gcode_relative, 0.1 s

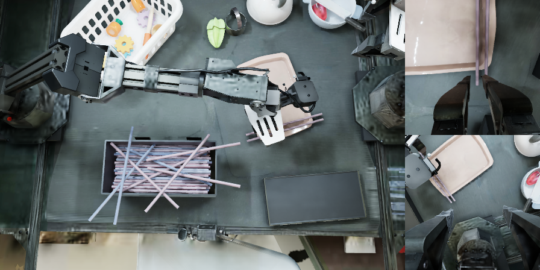R 54 -279 278, 10 34 -94, 96 -27 0, 62. L -59 -124 72, -1 -19 -98, -95 -31 7, 13. Camera -250 -8 838, 21 3 -98, 1 -100 -3

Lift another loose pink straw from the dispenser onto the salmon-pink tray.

T2 G91 G1 X-1.2 Y3.3 Z18.8 A-0.5 B-0.2 C2.2 S12.0
